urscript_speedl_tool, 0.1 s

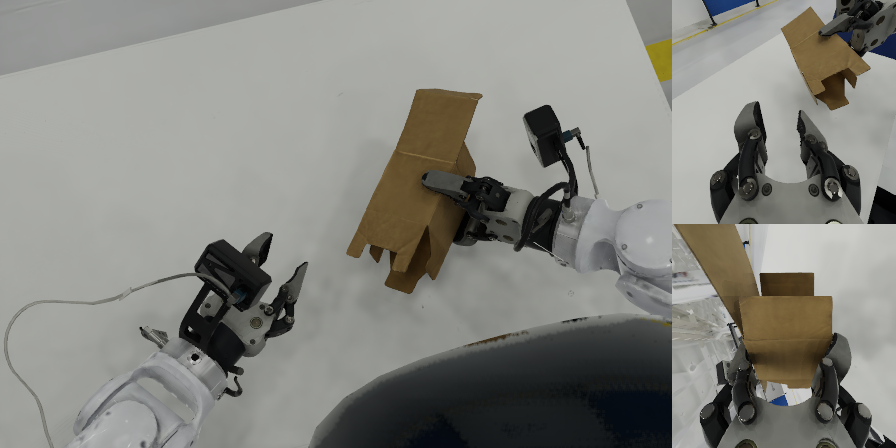R 121 888 286, -83 42 37, 37 91 -19, 94. L -57 866 212, 60 27 76, 79 0 -62, 39. Camera 1025, 0 96 28, 100 0 0

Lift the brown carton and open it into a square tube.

speedl(in_tool([-0.026, -0.037, 0.082, 0.61, 0.24, 0.37]), a=5) # right
rq_move(81) # right
speedl(in_tool([0.000, 0.000, 0.000, 0.00, 0.00, 0.00]), a=5) # left
rq_move(157) # left
